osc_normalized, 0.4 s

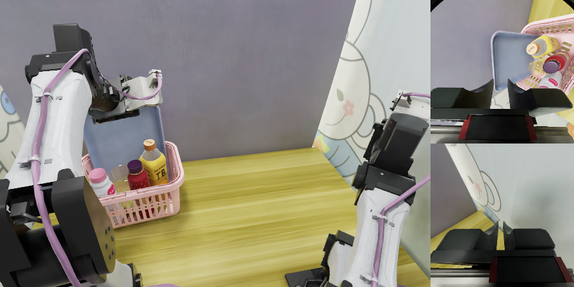R 189 -405 253, 72 -68 -10, -69 -73 0, 11. L 350 235 324, 72 -29 -63, -67 -8 -74, 33. Camera -237 92 635, 79 -14 -60, -18 -98 0

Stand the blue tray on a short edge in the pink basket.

[0.000, 0.000, 0.000, 0.000, 0.000, 0.000, 0.77, -0.009, 0.002, 0.006, 0.000, 0.001, 0.000, 0.23]
